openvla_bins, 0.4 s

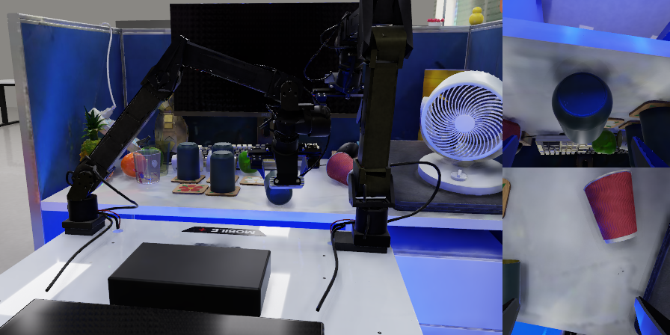R 232 -124 1187, -4 80 60, 100 0 7, 87. L 75 16 1104, -1 66 75, -100 1 -3, 86. Camera 362, 0 -97 -23

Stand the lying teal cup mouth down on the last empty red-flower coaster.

128 128 128 128 128 128 254 128 132 133 128 128 128 254
